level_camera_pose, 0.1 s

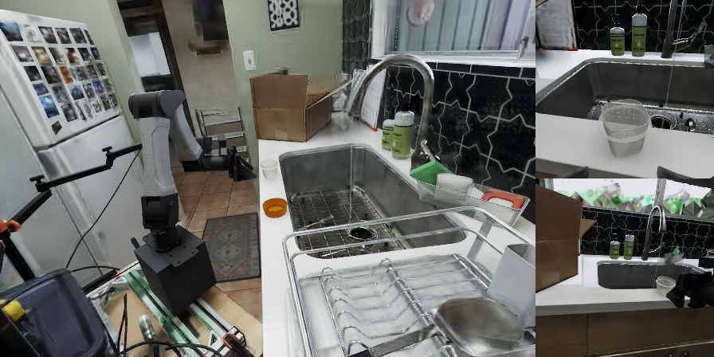R -113 404 907, 96 17 21, 22 1 -98, 74. Camera 687, -6 43 90, 99 13 0
R472601477596517521522501402074

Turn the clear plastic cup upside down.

R476604478598513517518498402074
